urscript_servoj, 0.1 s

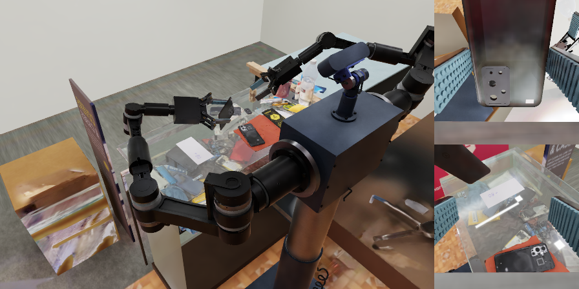R joints 12 20 -112 122 49 -23, 452 -96 247, 35 74 -58, 86 -49 -10, 84. L joints 5 57 -54 14 -91 123, 419 71 250, -38 -90 -21, 78 -44 45, 71. Camera -365 725 985, 59 -46 -66, -61 -79 0
servoj([0.2051, 0.3438, -1.9501, 2.1373, 0.8518, -0.3964]) # right
rq_move(0) # right
servoj([0.0919, 0.9962, -0.9509, 0.2521, -1.5798, 2.1455]) # left
rq_move(40) # left

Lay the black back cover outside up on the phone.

servoj([0.1281, 0.3679, -1.8563, 2.3739, 0.8655, -0.7887]) # right
servoj([0.1999, 0.8640, -1.1795, 0.0535, -1.3885, 2.1307]) # left
rq_move(51) # left
